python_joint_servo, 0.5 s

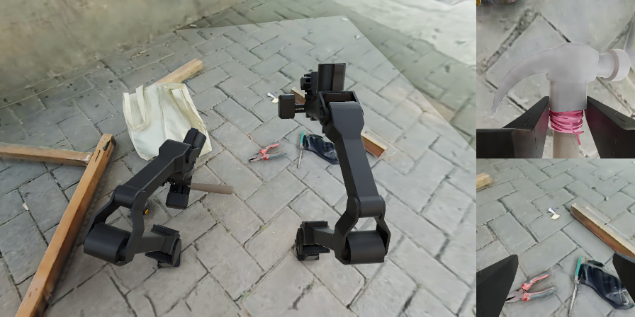R joints 0 69 75 -45 0 -1, 351 -211 282, 78 0 -63, 1 -100 2, 86. L joints -21 74 45 -57 -14 -102, 209 177 67, 15 21 -97, 98 -15 12, 27. Camera -172 18 827, 53 -3 -85, -5 -100 1
right.servo_j([-0.001, 1.206, 1.307, -0.778, 0.005, -0.015])
right.gripper.move(0.086)
left.servo_j([-0.360, 1.290, 0.786, -0.995, -0.251, -1.782])
left.gripper.move(0.027)

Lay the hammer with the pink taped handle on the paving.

left.servo_j([0.198, 1.183, 0.929, -1.196, -0.234, -1.572])
left.gripper.move(0.000)
